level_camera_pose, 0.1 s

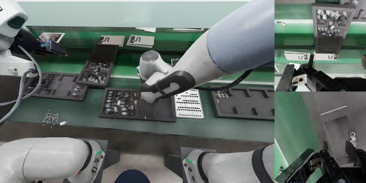R 47 660 349, 2 100 6, -37 6 -93, 38. L -330 303 334, 5 86 51, -100 2 8, 88. Camera 704, -3 88 47, 100 3 0
R512665337502600506463506407038 L418576334505586551400502508088

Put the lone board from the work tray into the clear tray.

R511663335502600504442504419038
